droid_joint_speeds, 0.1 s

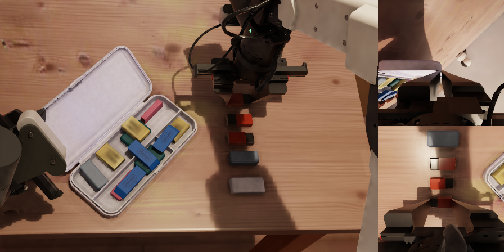R joints 14 122 86 -54 1 15, 378 -204 20, -1 -2 -100, 0 100 -2, 39. L joints -44 92 21 43 -22 34, 311 98 74, 84 -28 -45, 53 57 63, 2. Camera -22 4 696, 45 -16 -88, -6 -99 15

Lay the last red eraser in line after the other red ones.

[0.00, 0.01, 0.02, -0.02, 0.00, -0.01, 0.41, 0.00, 0.00, 0.00, 0.00, 0.00, 0.00, 1.00]
